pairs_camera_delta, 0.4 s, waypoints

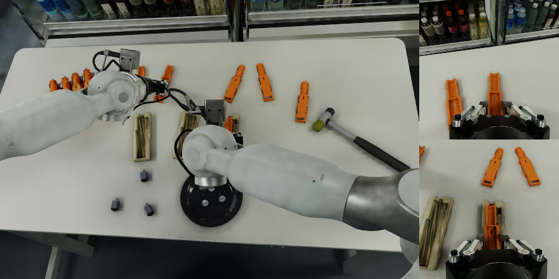R 45 -3 936, 15 -8 99, 99 0 -15, 26. L -133 -162 1054, 26 -21 94, 96 17 -23, 26. Camera 872, -13 -43 -90

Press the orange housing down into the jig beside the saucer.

R: position x=+0 y=+1 z=-1 grip=+13 | L: rotation rx=+0.0 ry=+0.0 rz=+0.1 grip=-13
